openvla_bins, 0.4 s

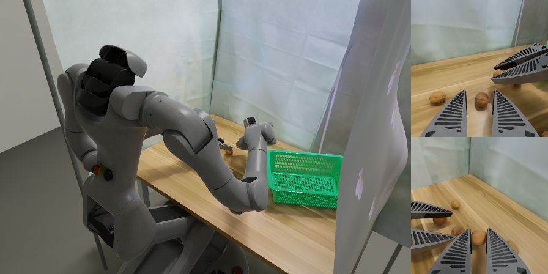R 174 37 1505, -14 14 98, 98 -14 16, 34. L 95 36 1517, 70 24 67, 51 49 -71, 58. Camera 951, 0 -83 -56

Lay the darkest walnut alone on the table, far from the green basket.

128 128 128 128 128 128 44 134 139 136 128 128 128 108
